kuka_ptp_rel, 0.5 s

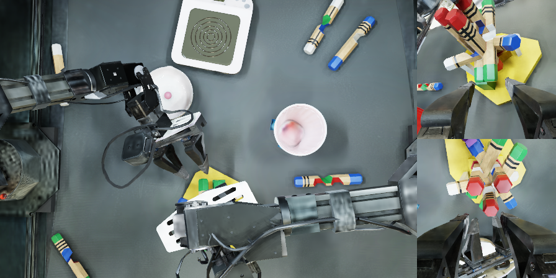R joints 6 31 -34 1 93 -110, -61 32 175, -1 -2 -100, -46 89 -1, 37. L joints 29 20 32 105 -71 -9, -4 66 88, -79 -45 -41, -24 85 -48, 37. Camera 7 -5 863, 7 6 -100, 0 -100 -6

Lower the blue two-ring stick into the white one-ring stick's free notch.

R: PTP_REL {A1 -0.05, A2 -11.17, A3 18.70, A4 -0.09, A5 -7.69, A6 19.00}
R: GRIP(38.3)
L: PTP_REL {A1 -1.69, A2 -14.29, A3 14.67, A4 -12.07, A5 12.23, A6 0.31}
L: GRIP(37.7)
